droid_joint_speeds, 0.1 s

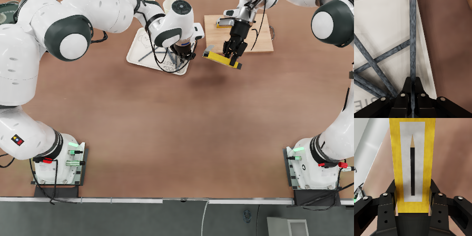R joints 19 44 4 -91 34 84 -97, 385 -187 112, -82 29 -49, 57 44 -70, 45. L joints -39 43 -12 -98 16 143 -31, 455 14 28, 6 -3 -100, -48 -88 0, 7. Camera -222 21 1028, 35 2 -94, 2 -100 -1

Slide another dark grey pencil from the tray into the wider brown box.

[0.00, 0.00, 0.00, 0.00, 0.00, 0.00, 0.00, 0.94, -0.28, -0.23, 0.11, -0.01, 0.40, -0.39, 0.04, 1.00]
